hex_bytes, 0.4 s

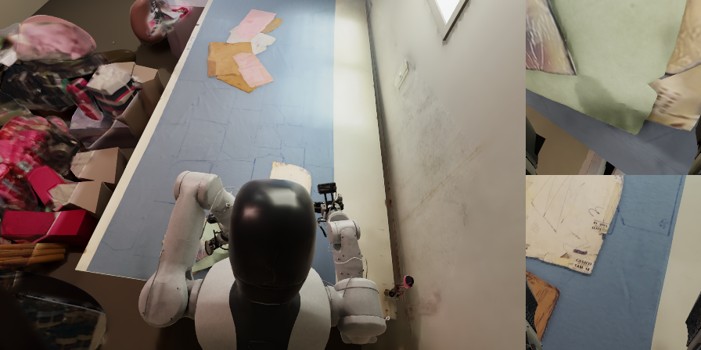R 260 1068 563, -8 55 83, 99 -3 12, 120. L -192 1214 398, -36 92 -15, 84 39 38, 120. Camera 1241, 0 84 54, 100 0 0

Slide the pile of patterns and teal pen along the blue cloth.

8008008008008008000007C57A982D800800800000
